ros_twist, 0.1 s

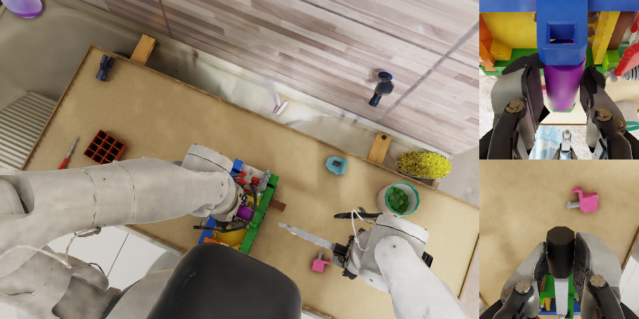R 276 -203 158, 0 0 -100, -100 -1 0, 21. L 268 38 131, 1 -26 -97, 100 1 0, 28. Camera 189 1 1060, 19 8 -98, 40 -91 0

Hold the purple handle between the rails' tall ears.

right_twist: {linear: {x: 0.000, y: 0.000, z: 0.000}, angular: {x: 0.00, y: 0.00, z: 0.00}}
right_gripper: {position: 0.000}
left_twist: {linear: {x: -0.001, y: -0.006, z: -0.006}, angular: {x: 0.00, y: 0.00, z: 0.00}}
left_gripper: {position: 0.000}
